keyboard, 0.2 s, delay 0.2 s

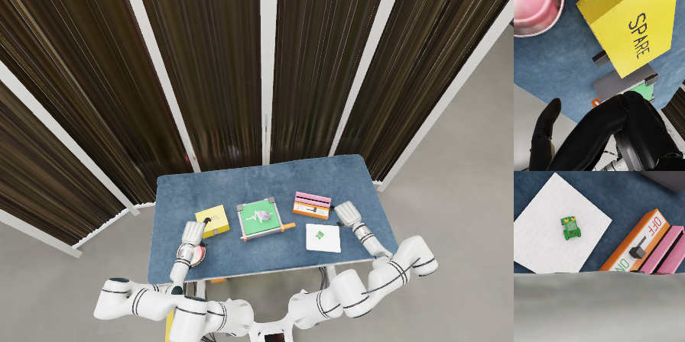R 335 1174 514, -44 89 12, -45 -33 83, 53, tips -21 90 119, -35 132 137, -30 86 77, -42 86 60, -61 80 54. L -249 1147 431, 53 81 24, 12 -35 93, 93, tips 16 73 133, 32 153 143, 31 83 84, 45 84 68, 61 80 57. Camera 1296, -2 83 55, 100 3 0

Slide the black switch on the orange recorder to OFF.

R> a5 f3 w5 q2 l2 x7 L> d14 f2 w7 k1 e1 x5
